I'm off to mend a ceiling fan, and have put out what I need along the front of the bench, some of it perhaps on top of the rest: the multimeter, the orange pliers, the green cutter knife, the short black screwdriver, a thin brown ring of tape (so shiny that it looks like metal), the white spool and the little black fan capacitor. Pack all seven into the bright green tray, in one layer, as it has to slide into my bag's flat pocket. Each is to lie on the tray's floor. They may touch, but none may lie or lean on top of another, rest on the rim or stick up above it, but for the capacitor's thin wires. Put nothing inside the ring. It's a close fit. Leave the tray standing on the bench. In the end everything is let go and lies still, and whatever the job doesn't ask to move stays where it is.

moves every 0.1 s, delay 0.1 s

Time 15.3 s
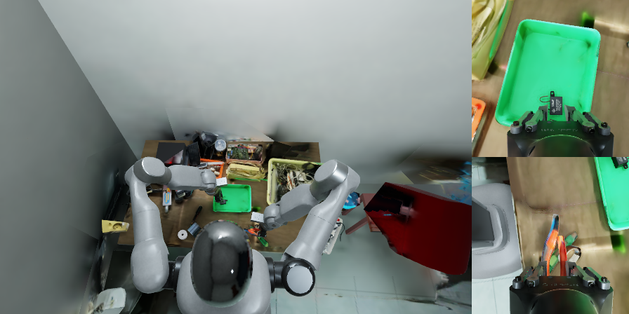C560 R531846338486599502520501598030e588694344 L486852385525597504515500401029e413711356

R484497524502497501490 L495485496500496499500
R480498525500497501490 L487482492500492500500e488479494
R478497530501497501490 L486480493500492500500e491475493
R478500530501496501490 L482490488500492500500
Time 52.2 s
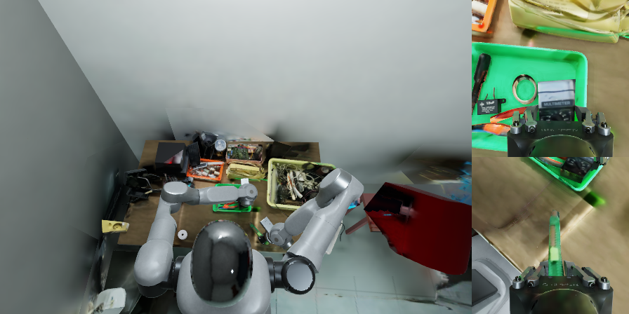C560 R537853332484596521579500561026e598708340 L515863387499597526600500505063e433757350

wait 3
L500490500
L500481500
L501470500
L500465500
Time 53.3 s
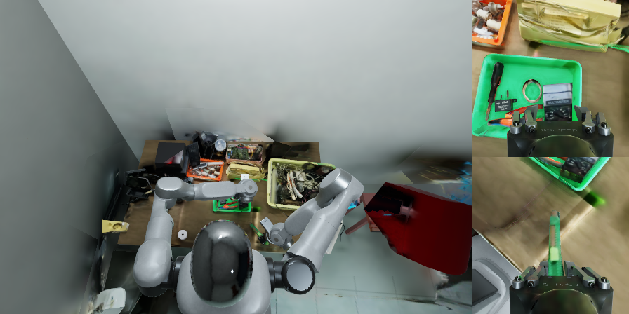C560 R537853332484596521579500561026e598708340 L512848386499596526600501502063e427750352

L481489483500506499500
L474497479500506499500e469487497
L468502477499506500500e467486495
L480500483499504500500
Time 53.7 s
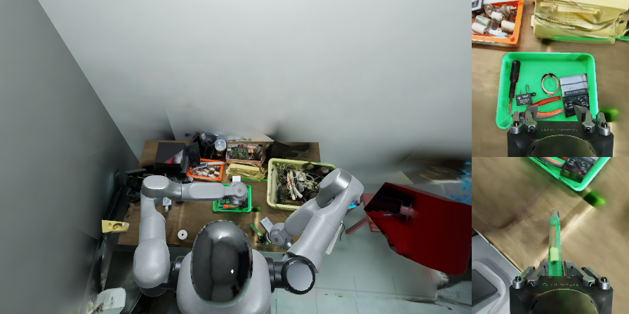C560 R537853332484596521579500561026e598707340 L502844381501596526600500495063e414745351

R496499509500498500490 L479501483500504500500
R492497518500495500490 L474502481500505500500
R489496528501494500490 L468504477499505500500
R492497522501496500490 L480502483499504500500
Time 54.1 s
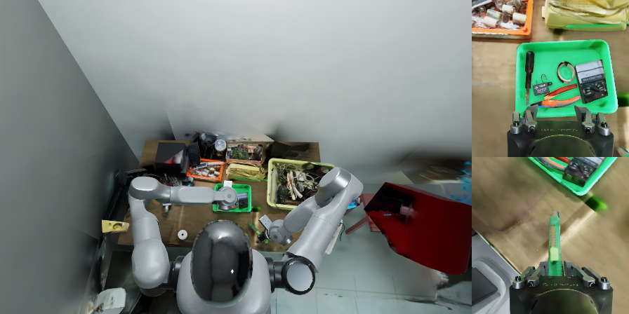C560 R536853335483597519577501564026e596706341 L492845375502596526599500489063e404742349

R490496525501496500490 L479502483500504500500
R486495530500495499490 L474502481500505499500e473490487
R483493540502494500490 L467504476499506500500e468490483
R488495530502496500490e496496501 L479501483499505500500
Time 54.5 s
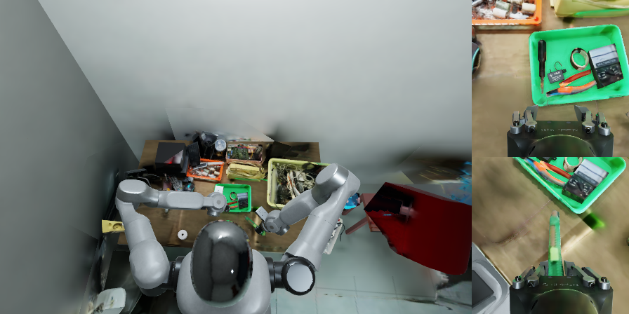C560 R531851347481597518572501569026e592702343 L479846368505596526598500482063e392739343

R490496529501496500490e497498501 L480502482499504500500
R486496532501495500490 L475502482500505500500
R484495540502494500490 L468503477499505500500
R488497528501496500490 L480501483499504500500
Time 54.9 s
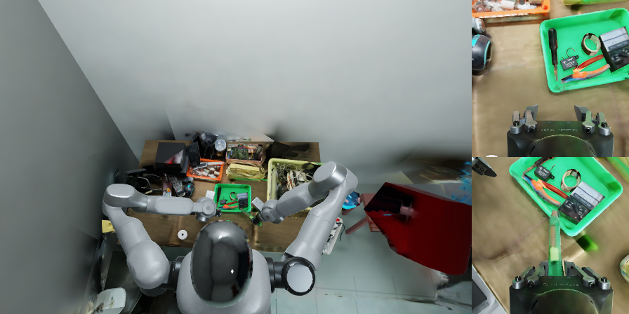C560 R527850356480597517568501573026e590700344 L471847362506596526597500476063e383737338

R489499528501496499490 L480502483499504500500
R486500530501494499490 L475502481500506499500e473497472
R485499533502494500490e491504505 L471503480499505500500e472497470
R487501533501493500490e492507505 L474503477499506500500
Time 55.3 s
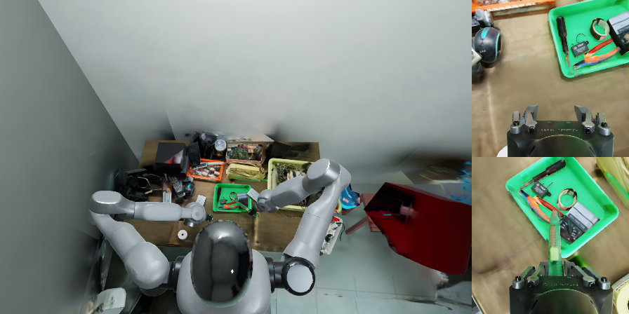C560 R523849367480597516563500578026e584699347 L461847357508596525595500470063e373734329

R485503533500493500490 L473502479500507500500
R489502527501495500490 L479503482499504500500
R489503525501494500490 L481502485499505500500
R488506526500492500490 L477502483499508500500
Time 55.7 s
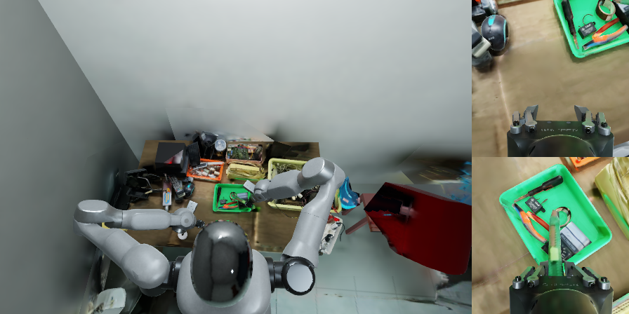C560 R518850378478596514556501583026e580701349 L451848351510596525592500462063e364731319

R487506531501491500490 L473503480499508500500
R488505530501491499490e489513506 L477502482499508500500
R490505526501491499490e492514505 L479502483499508500500
R488505524501492501490 L481501486500508500500
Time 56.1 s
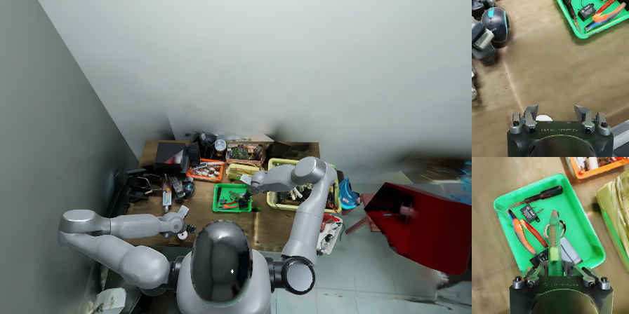C560 R514852388477597511544501590026e575704352 L441849345513596523587500451063e358727308

R490505521501492500490 L482501486499507500500
R491504520501491500490 L484501487499507500500
R493504518501491500490 L486501489500508500500
R495505517501492499490e495514503 L487502489499508500500
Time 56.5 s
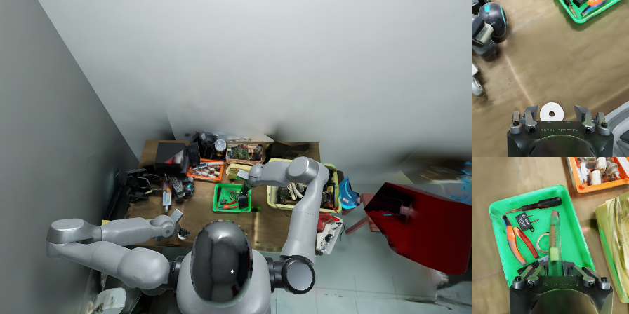C560 R510853395474596508533501595026e570708354 L434850340515596522580501441063e354723299

R495505514501491499490e497515502 L488501490499508500500
R493503512500493501490 L489501493500507500500
R495501510500496500490 L493501495500504500500
R496501508501495500490 L494501496499503500500e499494497
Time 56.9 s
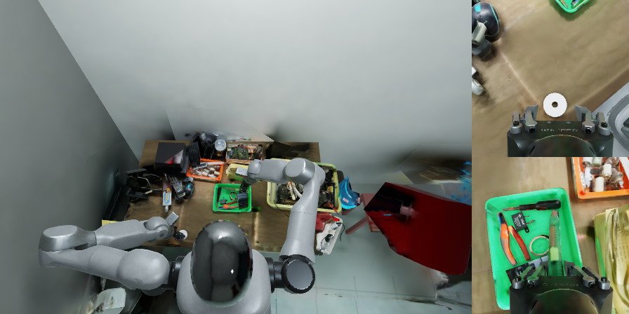C560 R509854400474596505522501597026e568712355 L430850338518596520573500432063e352721292

R496502506501494500490e499509501 L494501496499505500500e499493497
R498503506500494500490e500511500 L492501496500505500500
R497502505 L495501496
R497501507 L495501496499503500500
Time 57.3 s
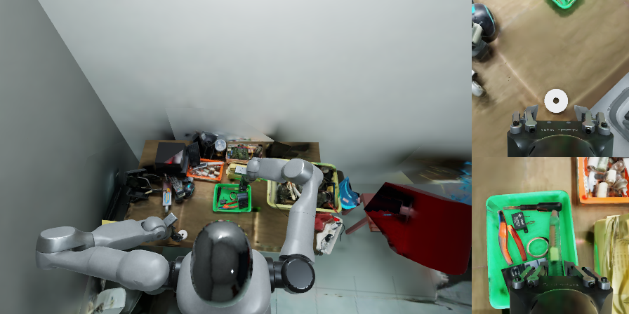C560 R508855402474596503515501599026e567714355 L428850336519596518569500427063e351719291

R495501506500498500490 L495501496500505500500
R494501505 L493501496500504500500
R497501504e502507500 L497501497
R498501501e504506499 Le500498503
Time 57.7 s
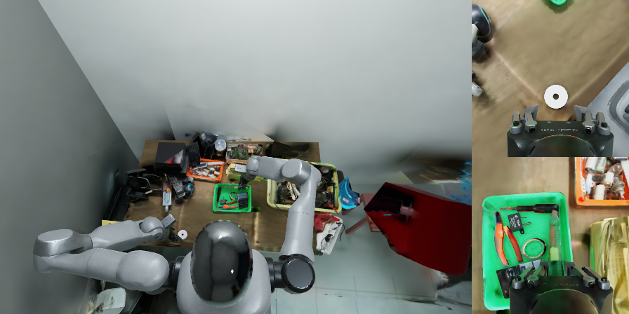C560 R508855404474596503513501599026e566715355 L427850335520596517564500424063e351719288

hold
hold
hold
hold
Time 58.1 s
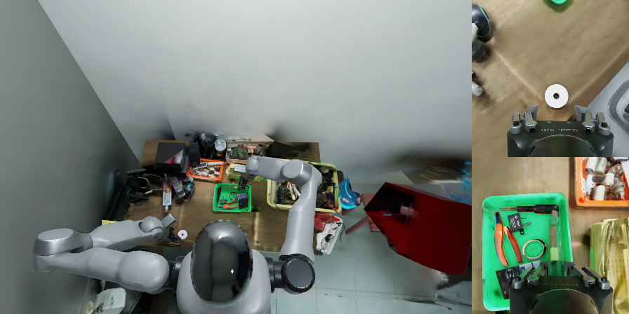C560 R507855404474596503513501599026e567716355 L427851335520596517564500423063e351718289

hold
hold
hold
hold
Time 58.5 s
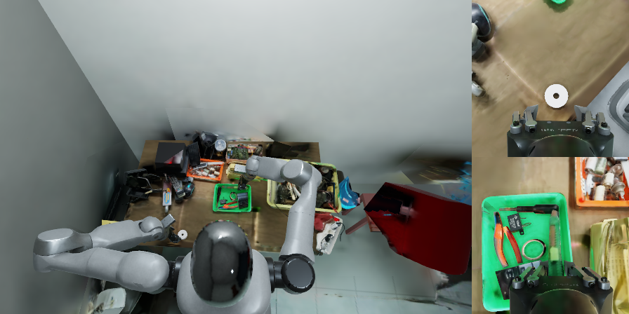C560 R507855404474596503513501599026e567717355 L427851335520596517564500424063e351718290

R500506501 L504510502
R501512501 L508521505
R500516500 L507526504
R500517499 L504525504
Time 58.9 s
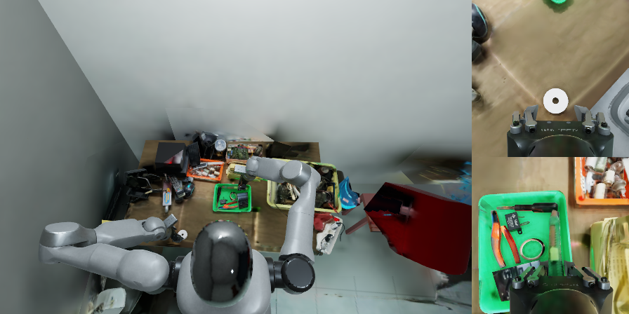C560 R507858404474596503513500599026e566719355 L429855337521596517565500424063e353720296

R501516499 L502521503
R501513500 L502518502
R501507501 L501513502e507503519
R500503500e504505499 L501509502e507501516
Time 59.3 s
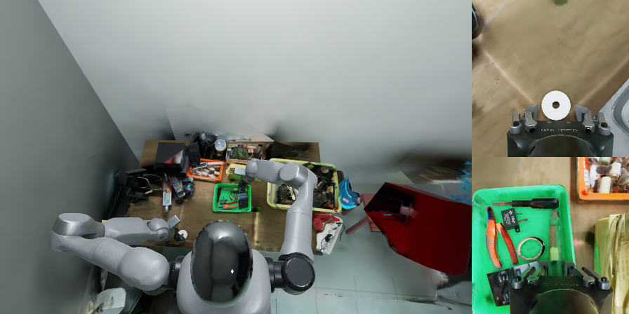C560 R507863404474596503513501599026e565723355 L431863338521596517565500424063e356723306

Re505504499 L500504501500501501471
L500502500500501501471
L500500500500500500479
L500500499500500500486
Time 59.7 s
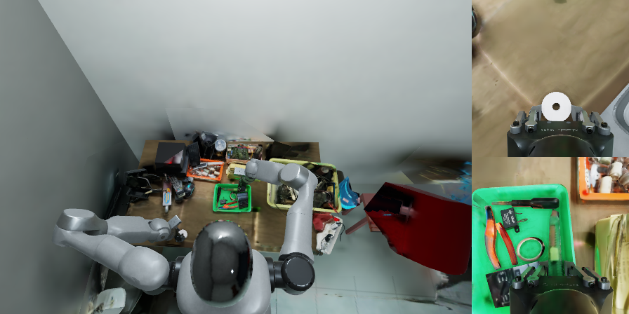C560 R507864404474596503513500599026e565725355 L431865338520596517564500423049e358723309

L500500499500500500486
L500500499500500500486
L500493499
L500485499
L502487500
L503489500
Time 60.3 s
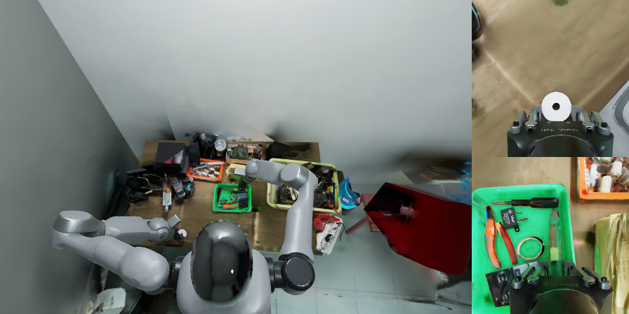C560 R507864404474596503513500599026e565725355 L430862338520597517565500424049e356721306

L501489500
L501489500
L501491500e500492500
L501492500e501491502
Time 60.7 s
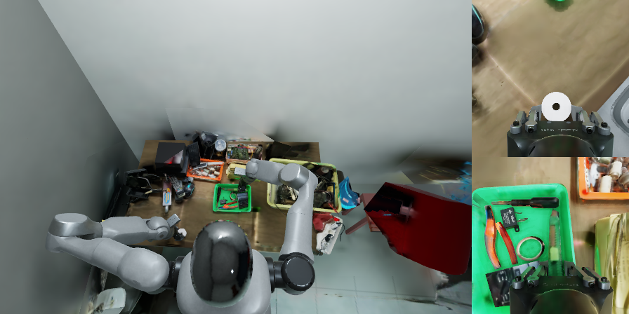C560 R507864404474596503513500599026e566725355 L430858338520597517565500424049e355719304

L502492501
L502493500
L500493499
L500494499
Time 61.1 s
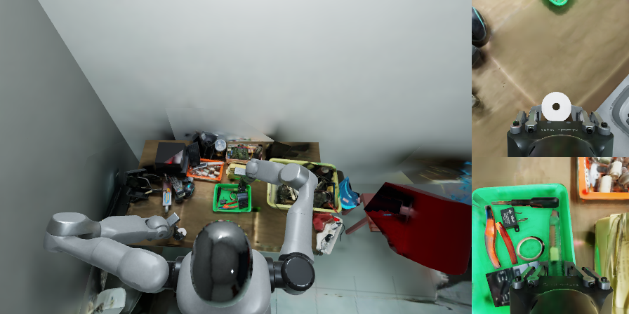C560 R507864404474596503513500599026e566725355 L431855338520596517564500424049e355717304

L501497500e501495504
Le502495507
hold
hold
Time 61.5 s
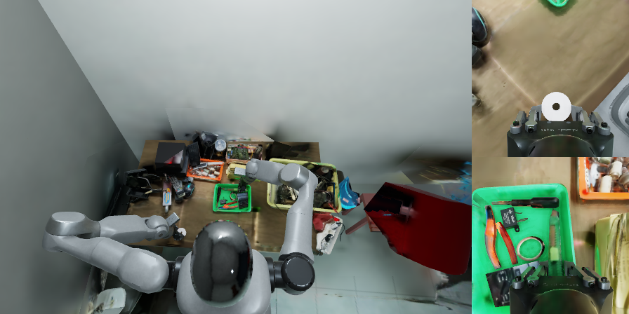C560 R507864404474596503513500599026e566725355 L431854338520597517564500424049e355716304

hold
hold
hold
R500500500500500500514
hold
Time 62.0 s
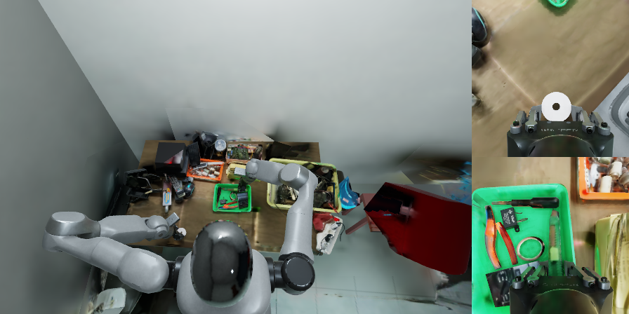C560 R507864404474596503513500599027e566725355 L431854338520596517564500423049e355716304

hold
R501500500500500500494
R501500501501500500491
R500500501501500500493
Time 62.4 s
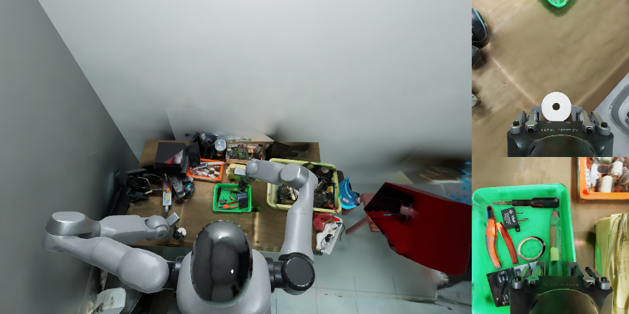C560 R507864404474596503513500599034e566725355 L431854338520596517564500423049e355716304

hold
hold
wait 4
R500491500 L510498511
R500482500 L520495521
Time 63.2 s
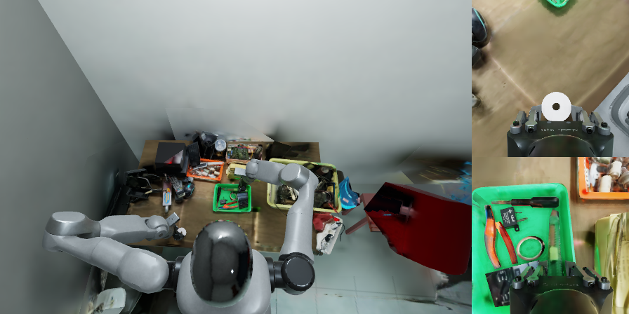C560 R507863404474596503512500599030e566723355 L432854339520597516565500424049e356716307

R501484501 L515496520
R500483500 L514497518e514495528
R501479498 L518497522e519493535
R500472500 L524494530
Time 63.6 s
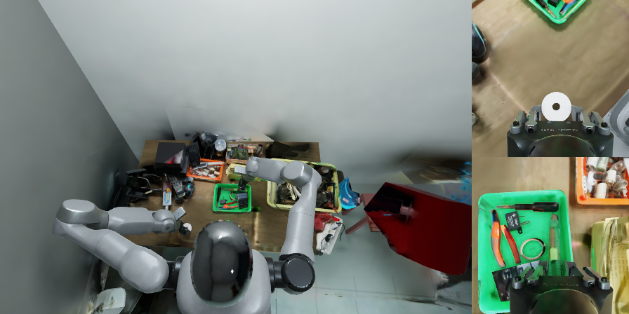C560 R507855404474596504512500599030e568718355 L441852347520597516564499424049e362715317

R500482500 L513497520
R504481495499501500540 L514498519
R509476489499503500540 L518498522e522493529
R510469490500504500532e524477491 L525495530e528491534
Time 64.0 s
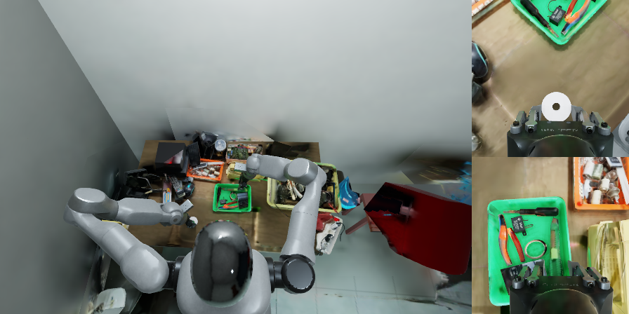C560 R509846403474597504514500599058e572711354 L449851355521597516564499424049e369714327

R505481492500502500513e516487494 L513497521
R511489486500502501500 L513499520500501500490
R520491477499503500500 L518500523
R526490473499504500500 L522499529e528494526
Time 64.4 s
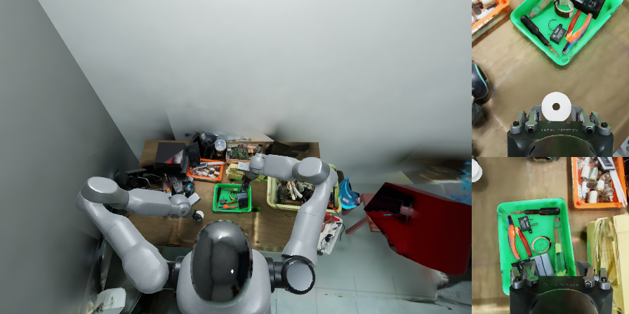C560 R513840398474596505518500598071e580705350 L457849363521596516564499423049e378712337

R524492472499504500500 L521501527e530493526
R526494470499504500500e522481486 L521501529
R520496476499503500500e513483490 L516501523
R521496476499503499500 L516503522
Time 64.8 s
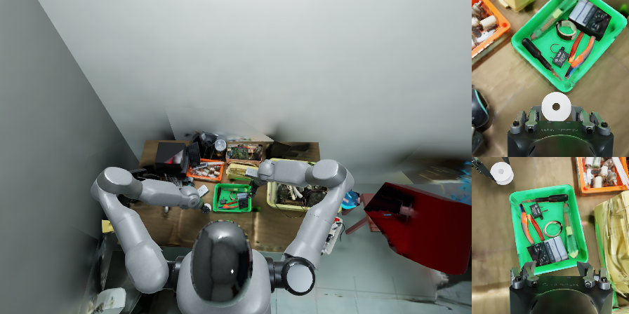C560 R521837389474596506523500597071e589699344 L465850372521596516563499423049e388710344

R523495474499504500500 L519505523e529499518
R525495472499505500500 L521505526e532497519
R523495474499506500500 L518504527
R520496476499506500500e513486486 L515505524
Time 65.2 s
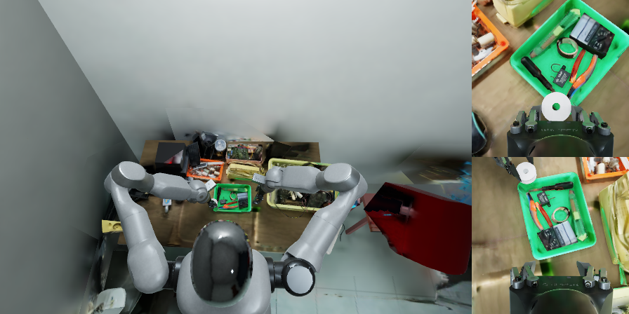C560 R529835380475596508528500596071e597695338 L473851380521597516563499423049e399710350

R519497478499505500500e510485487 L515505520500501501490
R518497481500505499500 L513505518e524499510
R516497482500506500500 L513504517e524497509
R513497483499505500500 L510503517
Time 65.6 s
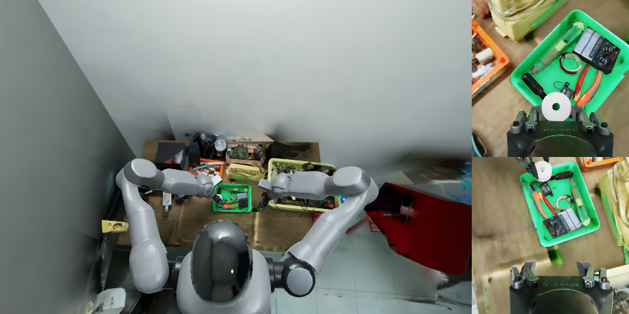C560 R536833372475596510536499593071e602691333 L480853387520597515563499422049e407712354

R513498485499505500500e506490491 L509503516
R512498487499505500500e503489492 L509504512
R512498487499505500500 L510503511
R510498489500505500500 L508503510e515498504
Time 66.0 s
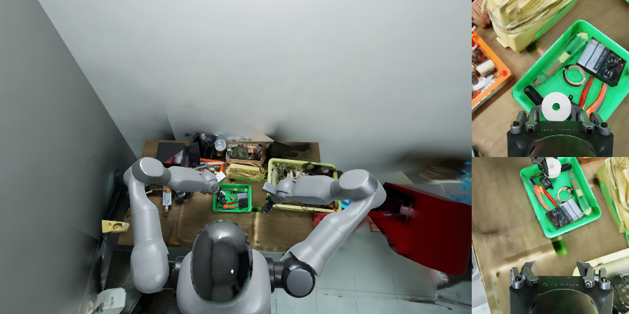C560 R540832367476596511542500591071e605688328 L484854392520597516563500422049e414712356

R509499489500505500500 L507502509e515497504
R506500492499504500500e498493498 L503501507
R505500493499503500500e495492500 L502501507
R506499495500503499500 L503502505
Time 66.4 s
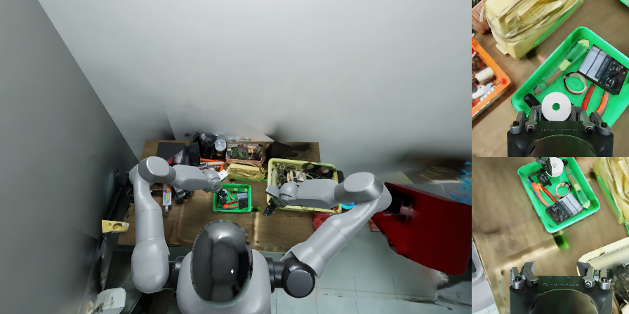C560 R543831364476596513547500588071e607687325 L487855395520597516563500422049e418712357

R505500494499504500500 L503502504
R505500494499504500500 L504502504
R506500494500504500500 L505501505
R505500494500503500500e498494499 L504501504
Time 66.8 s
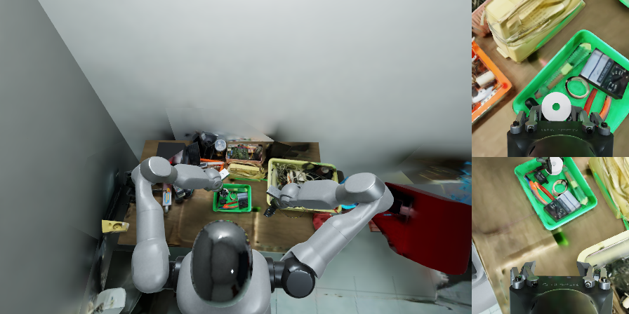C560 R544830362477596514551500586071e607685324 L488856396520597516563500422049e420713358

R503501495e496494501 L502501502
R502501498
R501501498
hold
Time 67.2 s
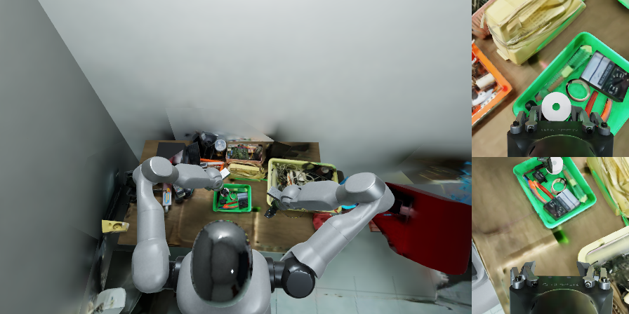C560 R545830361477596514553500585071e607684324 L489856397520597516563500422049e421714358

hold
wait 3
L500505498
L500510497
L500513498
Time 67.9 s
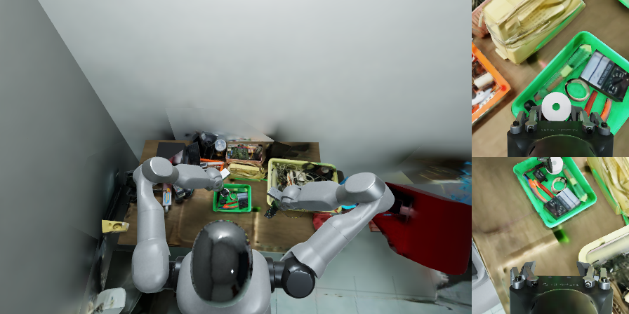C560 R545831361477596514553500585071e607684324 L489857396520597516563500422049e421715358

L499511500
L498509501
L499508501
L499505501
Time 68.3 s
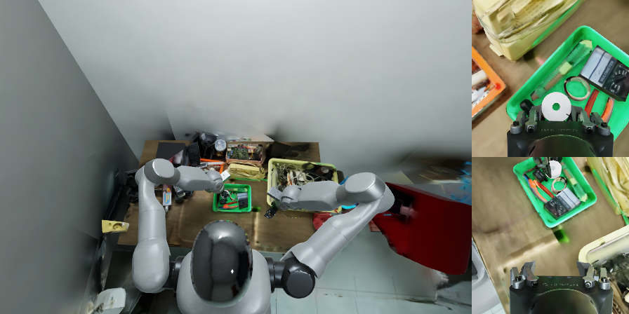C560 R545831361477596514553500585071e607684324 L489861396520597516563500422049e422718358

L499505501
L499506502
L499508500
L499505501
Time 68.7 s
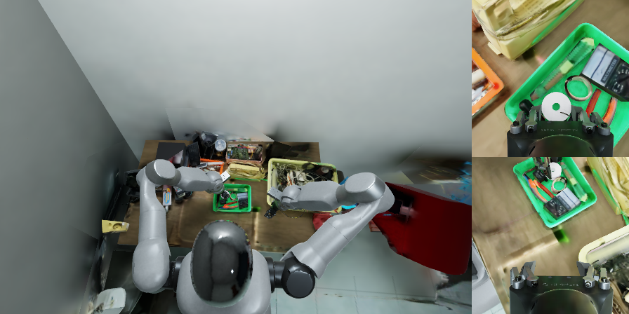C560 R545831361477596514553500585071e607684324 L489863396520597516563500422049e422719358

L499502501
hold
hold
hold
L499501500501501500514
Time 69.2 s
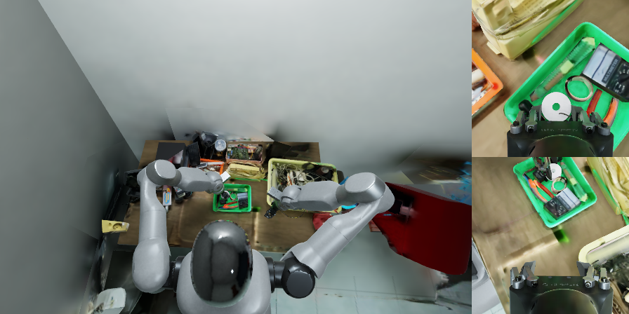C560 R545831361477596514553500585071e607684324 L489864396520597516563500422049e423720358

hold
hold
L500499500500500500494
L500499500500500500491
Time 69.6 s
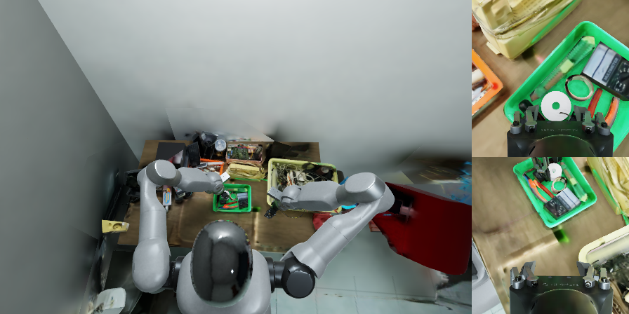C560 R545831361477596514553500585071e607684324 L489864396520597516562500422060e423720358

L500499500500500500493
hold
hold
hold
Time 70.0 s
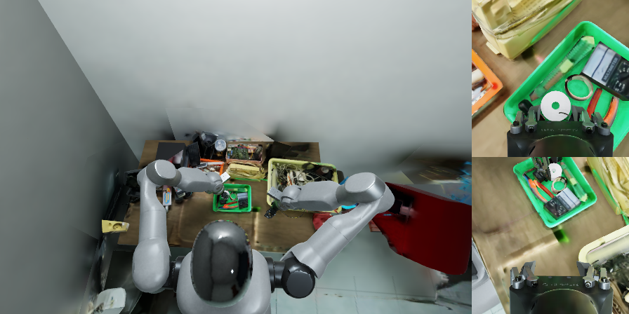C560 R545831361477596514553500585071e607684324 L489864396520597516562500422053e423719358

hold
L500491500
L500481500
L501469501
L501462499
L492459491500497499518
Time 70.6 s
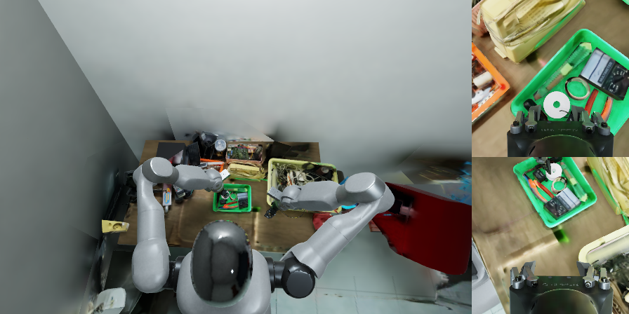C560 R545831361477596514553500585071e607684324 L488855396520597516562501422053e419713357

L483460482500493499518
L476463471499493500513
L476463467499494500500
L473465467499493499500
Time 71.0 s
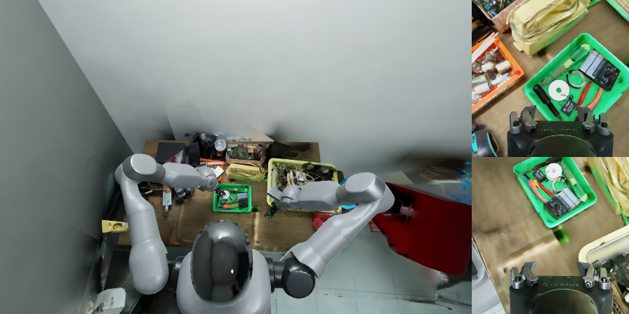C560 R545831361477596514553500585071e607684324 L480839391518597519570501428070e408700352

L471466467499492499500
L471466467500493500500e471466472
L472465467500493500500e473466469
L471466467499493500500
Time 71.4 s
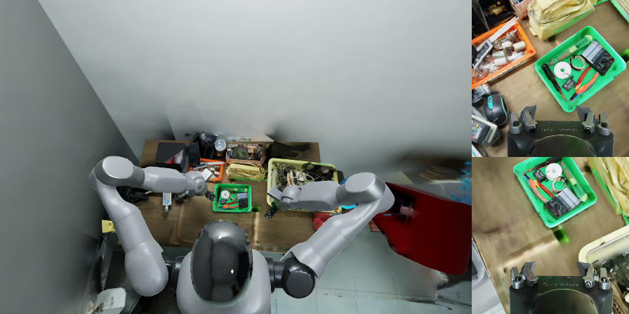C560 R545831361477596514553500585071e607684324 L466823378516596521579500438070e391687340

L471467469499492500500
L477472473500492500500
L482478478500493500500
L491489487500496500500e493488484
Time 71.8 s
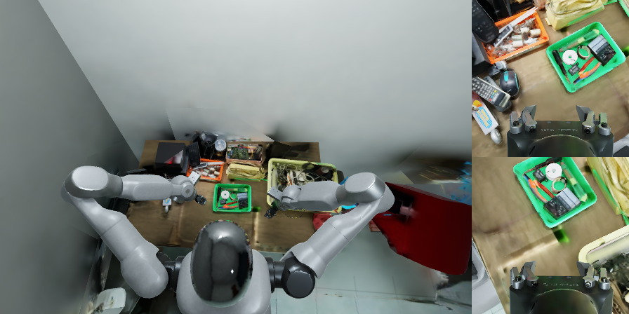C560 R545831361477596514553500585071e607684324 L456812369514597522585500447070e381680329

L497497495e501492495
hold
hold
hold
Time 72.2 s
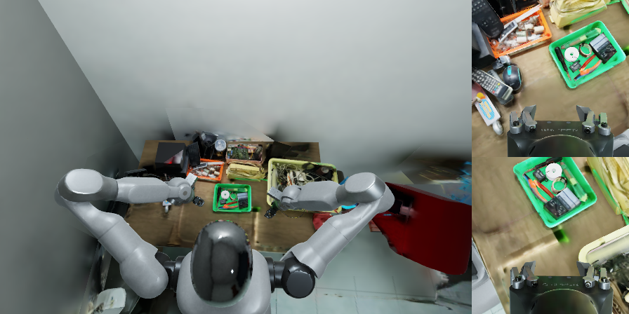C560 R545831361477596514553500585071e607684324 L454810367513597523586501449070e380677325

hold
hold
hold
hold
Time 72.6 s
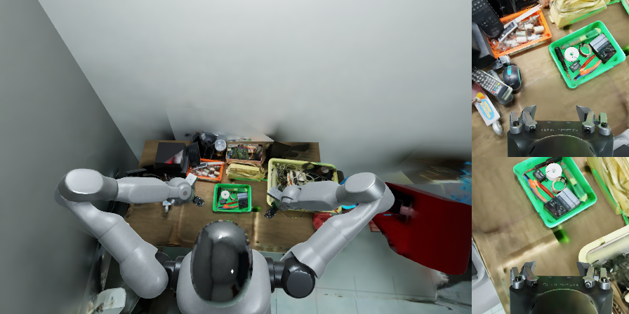C560 R545831361477596514553500585071e607684324 L454810367513597523586500449070e380677326

hold
hold
hold
hold
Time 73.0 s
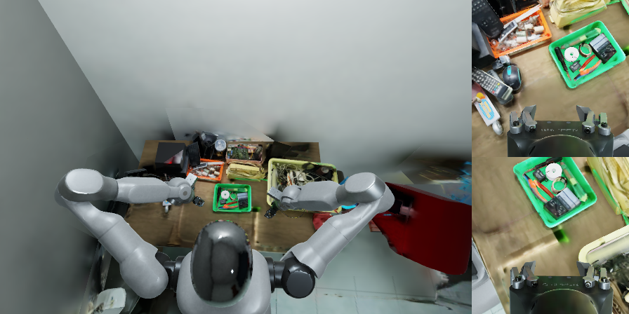C560 R545831361477596514553500585071e607684324 L454810367513597523586500449070e380677326

hold
hold
hold
hold
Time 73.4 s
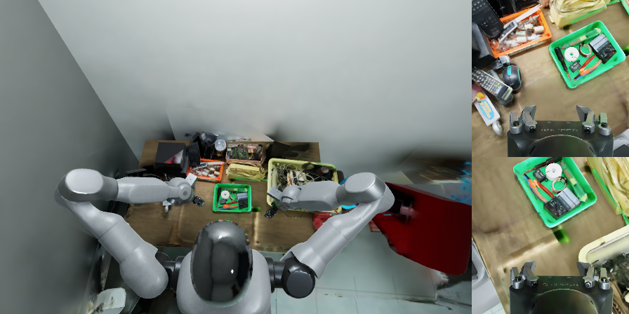C560 R545831361477596514553500585071e607684324 L454810367513597523586500449070e380677326

done
